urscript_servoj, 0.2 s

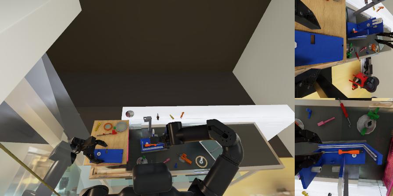R joints 39 -148 -43 -129 -78 47 12, 412 -139 138, 27 4 -96, 96 9 28, 24. L joints 16 69 19 -116 27 15 -82, 338 277 148, -2 -71 -71, -100 3 -1, 103. Camera -85 24 1179, 68 -4 -73, -3 -100 2
servoj([0.6883, -2.5863, -0.7520, -2.2493, -1.3572, 0.8282, 0.2046]) # right
rq_move(195) # right
servoj([0.2719, 1.2014, 0.3348, -2.0264, 0.4631, 0.2680, -1.4338]) # left
rq_move(0) # left

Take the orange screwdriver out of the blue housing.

servoj([0.8506, -2.6891, -0.7586, -2.0900, -1.3064, 0.7646, 0.2140]) # right
rq_move(192) # right
servoj([0.2722, 1.2004, 0.3348, -2.0264, 0.4616, 0.2680, -1.4338]) # left
